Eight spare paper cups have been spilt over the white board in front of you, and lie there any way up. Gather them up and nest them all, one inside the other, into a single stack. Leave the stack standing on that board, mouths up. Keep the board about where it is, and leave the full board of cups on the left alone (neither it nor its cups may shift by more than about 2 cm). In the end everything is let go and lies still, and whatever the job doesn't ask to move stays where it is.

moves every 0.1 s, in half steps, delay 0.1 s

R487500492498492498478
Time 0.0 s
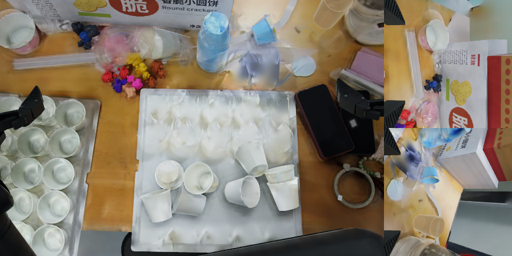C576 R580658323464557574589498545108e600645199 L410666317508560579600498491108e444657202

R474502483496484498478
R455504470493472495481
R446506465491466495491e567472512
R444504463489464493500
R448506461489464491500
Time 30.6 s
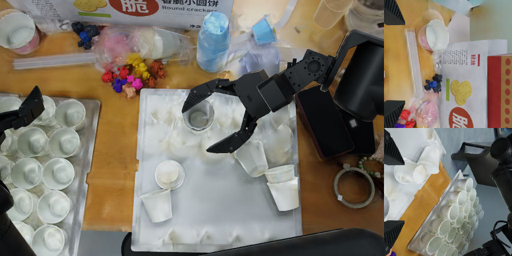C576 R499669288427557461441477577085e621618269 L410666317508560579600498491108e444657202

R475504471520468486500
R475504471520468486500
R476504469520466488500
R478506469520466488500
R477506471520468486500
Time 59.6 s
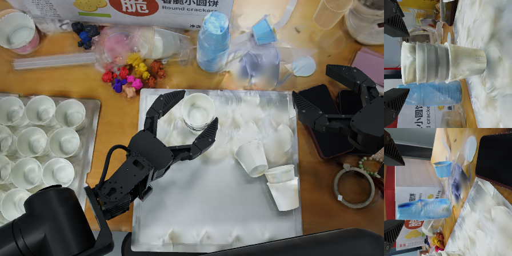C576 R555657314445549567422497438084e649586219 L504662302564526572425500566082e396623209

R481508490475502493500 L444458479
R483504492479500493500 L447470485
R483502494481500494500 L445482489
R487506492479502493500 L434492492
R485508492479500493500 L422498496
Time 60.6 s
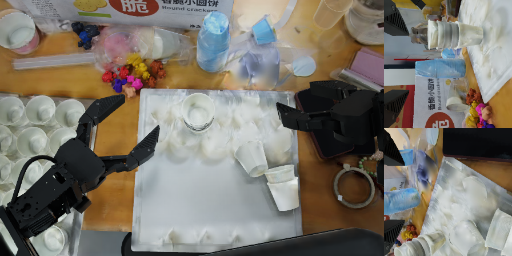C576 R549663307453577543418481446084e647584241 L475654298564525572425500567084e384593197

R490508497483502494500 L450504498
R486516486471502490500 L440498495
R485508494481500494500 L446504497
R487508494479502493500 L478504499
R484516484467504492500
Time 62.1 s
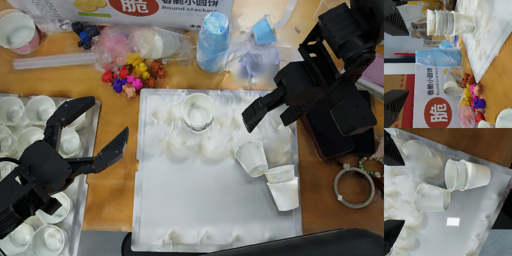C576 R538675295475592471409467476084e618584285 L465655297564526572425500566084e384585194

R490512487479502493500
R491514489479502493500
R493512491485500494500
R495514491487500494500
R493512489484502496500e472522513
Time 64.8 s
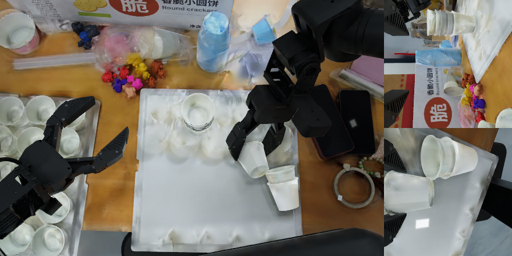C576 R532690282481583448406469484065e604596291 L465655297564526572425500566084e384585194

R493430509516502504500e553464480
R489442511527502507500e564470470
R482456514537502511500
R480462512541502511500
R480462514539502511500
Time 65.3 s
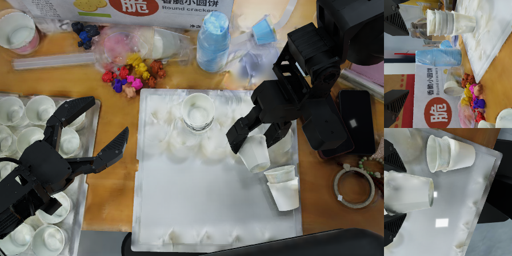C576 R529677285476593471407470479065e617588285 L465655297564526572425500566084e384585194

R480462512539502511500
R480462512539502511500
R481462510539502511500
R480464512539502509500
R483464510539500509500
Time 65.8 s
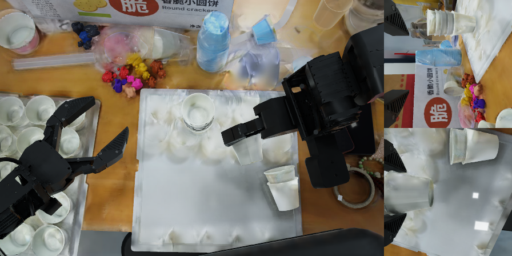C576 R525669289468595505409471470065e627585277 L465655297564526572425500566084e384585194

R483466508539500511500e524514473
R483468508537502511500e519518474
R483468504535502508500
R483468504537502509500
R483470504537502509500
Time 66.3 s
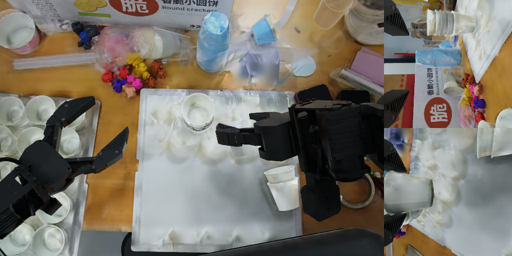C576 R520659294461583539411477462065e631589273 L465655297564526572425500566084e384585194

R484474500535502508500
R482474500535502508500
R482478498533500508500
R482478500533500508500
R486478502533502508500e486550496
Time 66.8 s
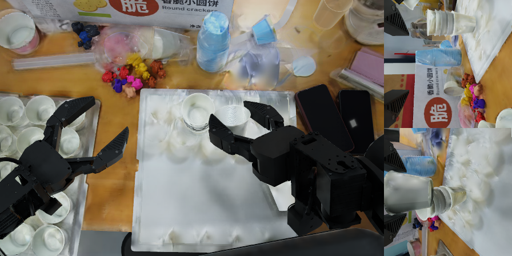C576 R516652297457564564411483457065e630595272 L465655297564526572425500566084e384585194

R484478500533502508500e484554496
R484478502535502508500
R483478504535502508500
R483484506533502508500
R481482508535502506500
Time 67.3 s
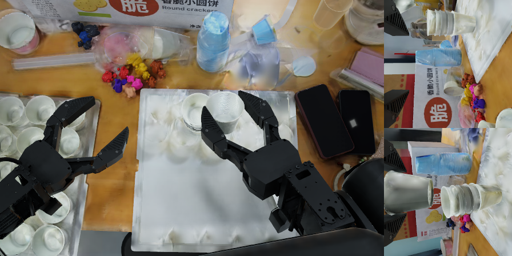C576 R512643300454531583411492455065e624608273 L465655297564526572425500566084e384585194

R474500513534502506500
R470516514528500505500
R476522515520502502500
R487514508512502501500e487530490
R487510506508500503500e494526485
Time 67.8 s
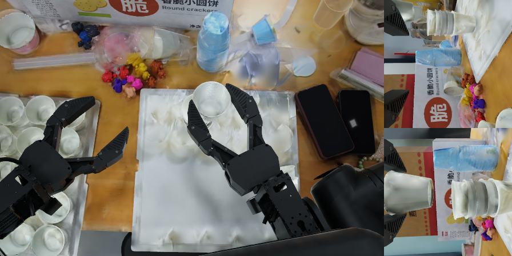C576 R506643303455509589411498455065e617616274 L465655297564526572425500566084e384585194

R489512509508500501500
R489512511508502501500
R489508509508502501500
R489506509506500503500
R489506509506500503500
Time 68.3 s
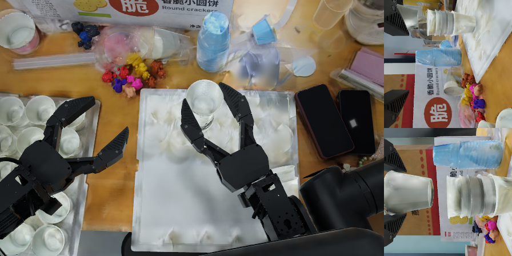C576 R504646305455503589411500455065e615621272 L465655297564526572425500566084e384585194

R489506509508500501500e494520487
R493506505e498518486
R500506502
hold
hold
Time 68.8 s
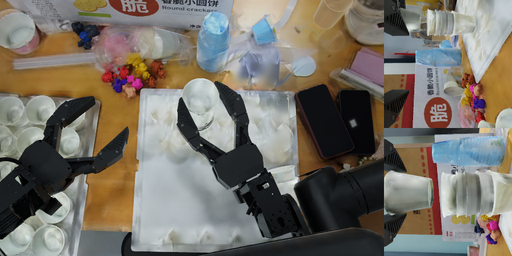C576 R502647306455500589411500455065e614624271 L465655297564526572425500566084e384585194

hold
R498518500
R496538498
R497554496
R499558496
R500546498
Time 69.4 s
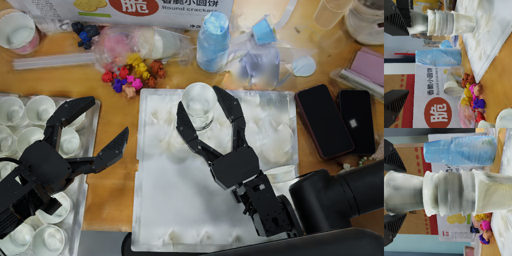C576 R502655306455500589411501455065e612627269 L465655297564526572425500566084e384585194

R500532498e498518482
R498516498500500500515e502514484
R502508500500502500515
R500502500500500500513
R500502500500500500506
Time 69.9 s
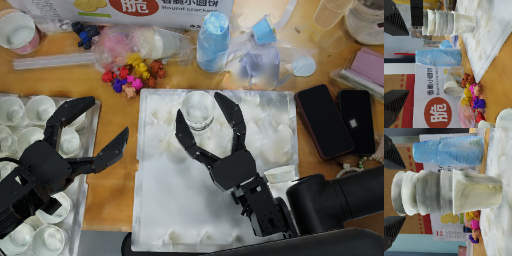C576 R502659305455500589411501455078e612629266 L465655297564526572425500566084e384585194

R508482483498500500508
R518464466496500500506
R527464457484498498505
R533476460476496495500
R538494468469496492500
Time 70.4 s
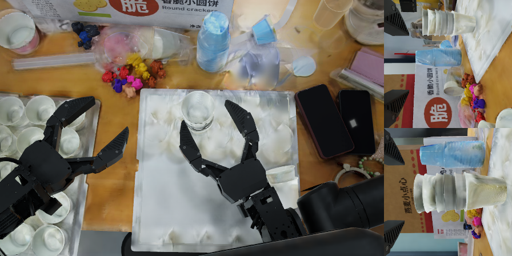C576 R507653298454509588411498454086e618624265 L465655297564526572425500566084e384585194

R539512477463496489500e555456481
R539516481463496489500e555452479
R540516483463496491500
R540516483463496491500
R542514487465498492500
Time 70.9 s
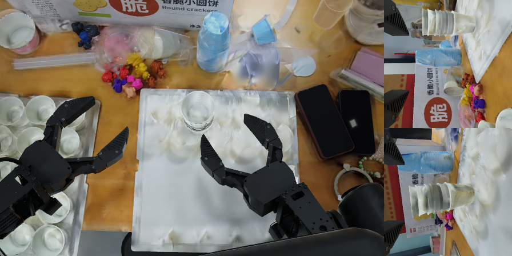C576 R516659292453543577413489453086e631612261 L465655297564526572425500566084e384585194

R540512487465498492500
R540512487465496490500
R540510489467496490500
R539510491467498492500
R539510491467498492500
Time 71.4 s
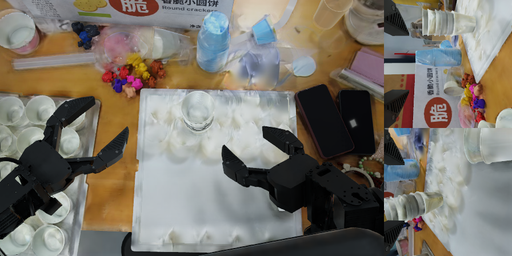C576 R525664286455569557413481454086e639598257 L465655297564526572425500566084e384585194

R539510493467496490500
R539510495467496490500
R538510499467498490500
R539512497467498490500
R539514497467498492500
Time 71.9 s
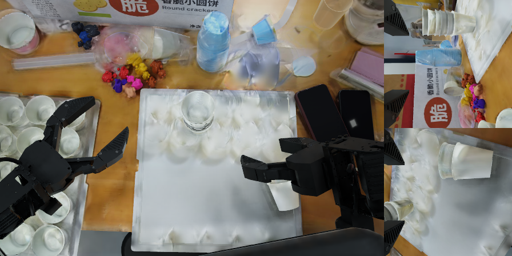C576 R536669280461589526413474459086e643588255 L465655297564526572425500566084e384585194

R539514495465498492500
R541516493465498490500
R537516492465496490500
R535516490467496492500
R520510498480498496500
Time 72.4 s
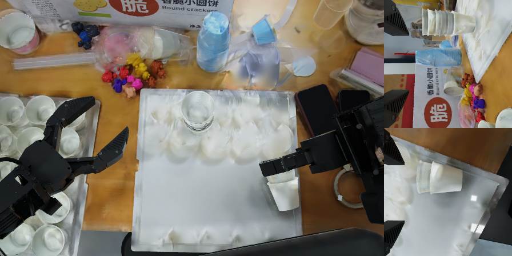C576 R546673275469595494412468465086e641588258 L465655297564526572425500566084e384585194

R519510496482500496500
R520510488478498495500
R521512493481498494500
R515510494484498496500
R511508493486500496500
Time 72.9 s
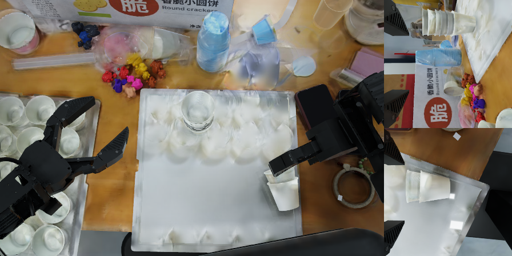C576 R550676274472594479411467469086e638590263 L465655297564526572425500566084e384585194

R511506493488500497500e493518507
R511506493488498497500e493518507
R511506493486500498500
R509506495488500499500
R506504497
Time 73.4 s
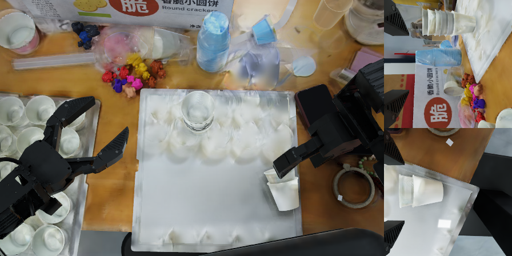C576 R553677273475592469410466472086e636593265 L465655297564526572425500566084e384585194

hold
hold
hold
R493528489
R486556480498500500500
R490544481
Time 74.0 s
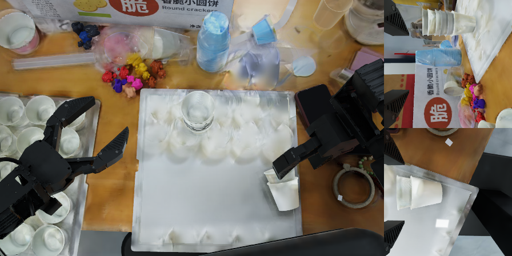C576 R552682271475592468410466472086e635595266 L465655297564526572425500566084e384585194

R490540481
R486552482
R488546480
R492530485
R497516496498500500474
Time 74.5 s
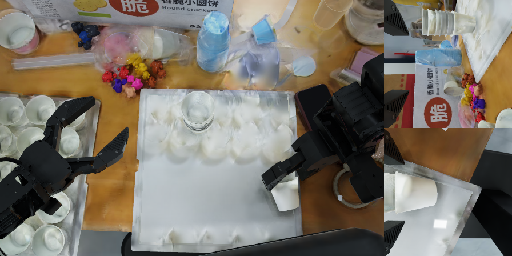C576 R549692267475591468410466472086e633599267 L465655297564526572425500566084e384585194

R498508498498500500474
R500502500500500500479
R498500498500500500492
R498502498500500500495
R500502500500500500495
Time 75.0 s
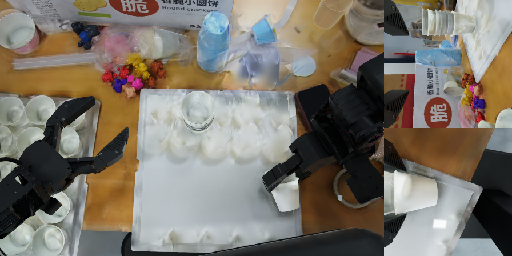C576 R549693267475591467410466472066e633599267 L465655297564526572425500566084e384585194

R500478500504500500495
R500452500508500501505
R489426511520500504500
R477414521529500508500
R462418532537500511500
R453428541539500511500
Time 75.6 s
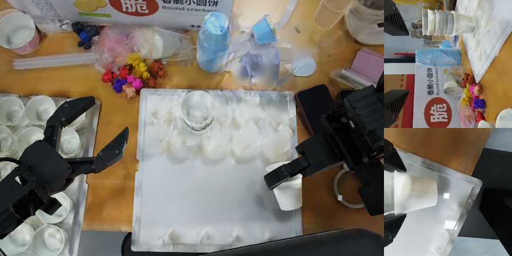C576 R545677270472595484411468467066e638593263 L465655297564526572425500566084e384585194

R448432542539500509500
R448432544541500509500
R448430542541498511500
R449430540539498511500
R447432542539500509500e490512515
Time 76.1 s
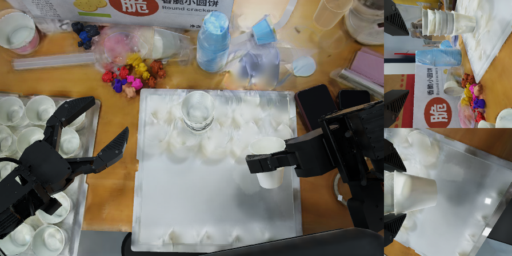C576 R533661281464592517414474457066e638590262 L465655297564526572425500566084e384585194

R445432540539498509500e483522522
R444432533537498511500
R445432536539498511500
R443436535539498511500
R443438535539498511500
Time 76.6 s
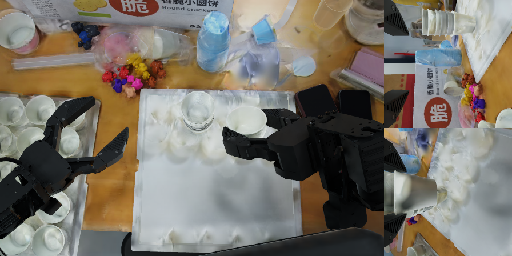C576 R520645292458577548415485449066e633595268 L465655297564526572425500566084e384585194

R444462533537498511500
R448488532535498510500
R468506512518498504500
R475514509514500504500e478544501
R472510519520500504500e478548499
